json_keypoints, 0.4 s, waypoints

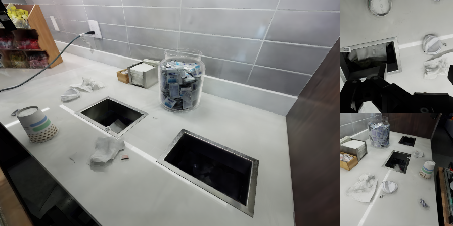R 349 51 350, 12 15 -98, 13 98 16, 88. Camera 231 -575 399, 67 44 -60, 57 -82 3
{"arm": {"points": [334.8, 33.3, 467.5, 341.7, -1.9, 340.8, 356.3, 104.1, 358.6]}}

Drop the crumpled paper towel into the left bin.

{"arm": {"points": [374.3, 48.2, 459.3, 388.4, 8.5, 334.5, 383.0, 116.1, 346.8]}}
